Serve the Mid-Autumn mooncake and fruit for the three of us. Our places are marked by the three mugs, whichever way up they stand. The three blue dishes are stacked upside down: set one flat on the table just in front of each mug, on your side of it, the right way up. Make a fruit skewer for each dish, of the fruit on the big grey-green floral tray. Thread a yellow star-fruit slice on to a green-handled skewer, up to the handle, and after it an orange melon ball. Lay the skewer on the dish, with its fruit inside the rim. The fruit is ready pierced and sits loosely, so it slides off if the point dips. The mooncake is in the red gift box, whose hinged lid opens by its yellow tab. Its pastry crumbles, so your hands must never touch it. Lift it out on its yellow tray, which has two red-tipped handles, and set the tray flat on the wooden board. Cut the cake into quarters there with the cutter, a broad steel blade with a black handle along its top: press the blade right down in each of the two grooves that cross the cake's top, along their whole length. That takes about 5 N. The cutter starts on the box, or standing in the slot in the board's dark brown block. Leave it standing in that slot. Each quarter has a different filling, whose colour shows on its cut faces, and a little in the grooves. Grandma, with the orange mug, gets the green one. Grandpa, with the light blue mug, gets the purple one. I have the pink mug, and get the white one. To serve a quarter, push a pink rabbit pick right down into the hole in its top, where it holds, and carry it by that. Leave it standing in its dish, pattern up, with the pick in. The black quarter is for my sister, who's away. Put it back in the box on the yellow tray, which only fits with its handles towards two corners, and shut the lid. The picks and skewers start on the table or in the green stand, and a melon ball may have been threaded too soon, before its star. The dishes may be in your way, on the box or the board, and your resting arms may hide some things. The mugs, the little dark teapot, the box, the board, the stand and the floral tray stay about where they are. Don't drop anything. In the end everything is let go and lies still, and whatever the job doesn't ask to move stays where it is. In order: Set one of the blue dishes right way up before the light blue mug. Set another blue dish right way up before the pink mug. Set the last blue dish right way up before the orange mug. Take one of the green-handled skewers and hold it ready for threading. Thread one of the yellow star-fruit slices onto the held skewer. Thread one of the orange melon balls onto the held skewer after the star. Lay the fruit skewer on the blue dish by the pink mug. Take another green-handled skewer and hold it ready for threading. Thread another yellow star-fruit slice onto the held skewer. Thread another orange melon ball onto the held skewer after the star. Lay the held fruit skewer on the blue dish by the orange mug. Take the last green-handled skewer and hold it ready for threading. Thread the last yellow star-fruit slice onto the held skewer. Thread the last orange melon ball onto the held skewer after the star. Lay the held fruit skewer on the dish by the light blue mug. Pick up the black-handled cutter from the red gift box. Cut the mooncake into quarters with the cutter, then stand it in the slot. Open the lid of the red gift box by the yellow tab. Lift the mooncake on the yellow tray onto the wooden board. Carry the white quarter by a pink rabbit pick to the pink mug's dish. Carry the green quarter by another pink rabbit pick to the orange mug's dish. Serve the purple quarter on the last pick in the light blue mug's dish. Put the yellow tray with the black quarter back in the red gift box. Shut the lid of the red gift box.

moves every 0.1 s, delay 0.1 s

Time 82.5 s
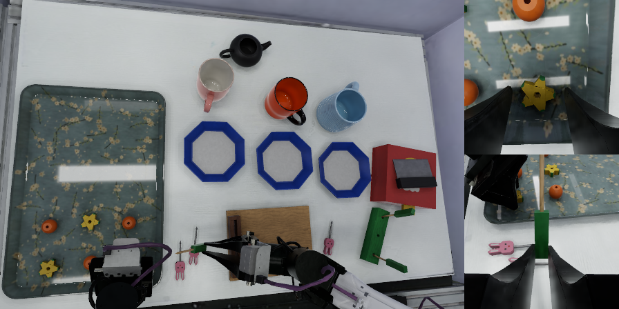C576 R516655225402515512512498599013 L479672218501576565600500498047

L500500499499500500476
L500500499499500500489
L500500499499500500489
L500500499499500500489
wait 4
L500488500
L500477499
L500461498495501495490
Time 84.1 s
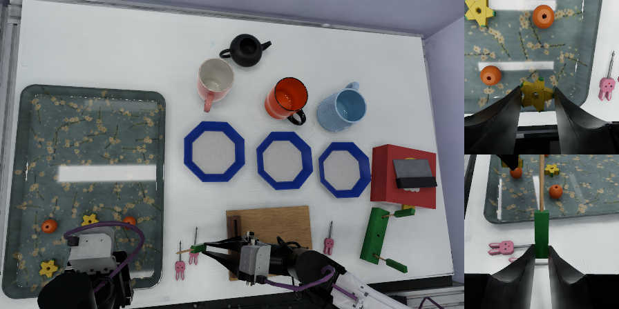C576 R516655225402515512512498599013 L474655219512586549598483506034

L537446488490521463490
L552431495508521463490
L562426500527517470490
L563426505537513476490
L555451505532509482490
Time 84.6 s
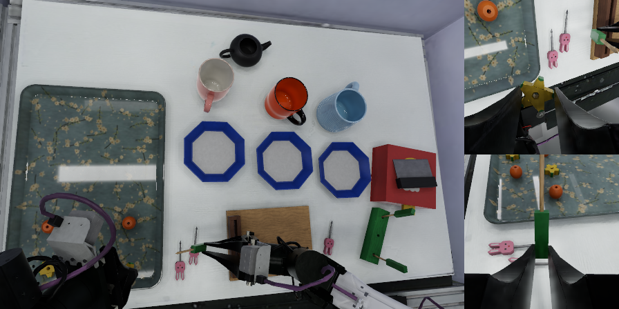C576 R516655225402515512512498599013 L486635220548574547587452488034

L544473508523505486490
L527491508511502489490
L514497509504500492490
L505494508504499494490
L503495505504500496490
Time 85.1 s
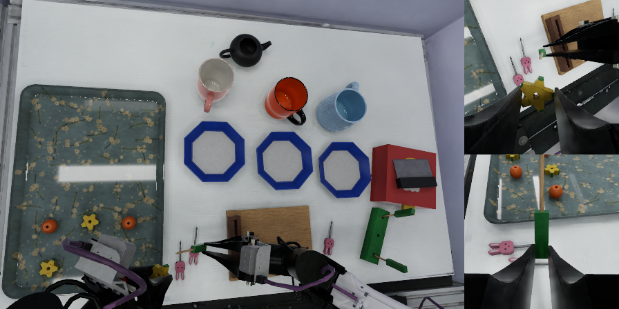C576 R516655225402515512512498599013 L497629222556560558582448474034

L503497503503501497490
L503497501502501497490
L503497500502501497490
L503497500
L502498500
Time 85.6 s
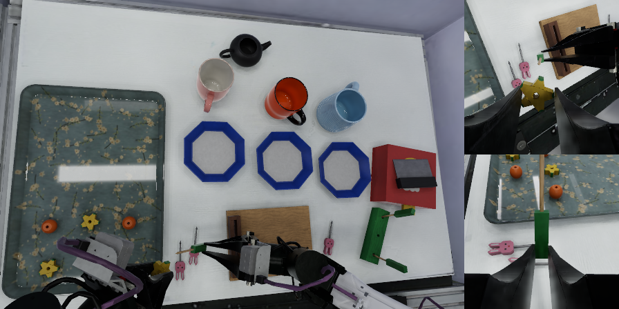C576 R516655225402515512512498599013 L497628223557557558580446474034

hold
hold
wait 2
L502500506
L504498512501500501490
L506498518
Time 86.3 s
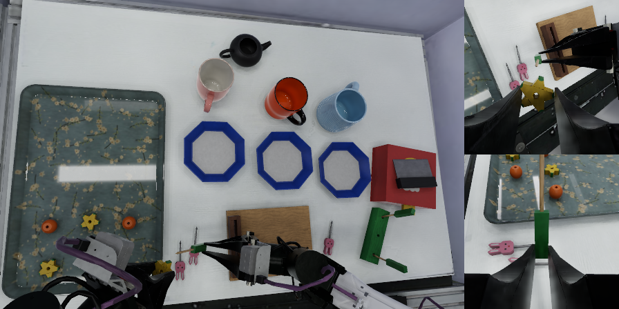C576 R516655225402515512512498599013 L498628223559556559579446473034

L506500521
L504503518501498503490
L502505513502497503490
L501505508502497503490
L501507505501497503490
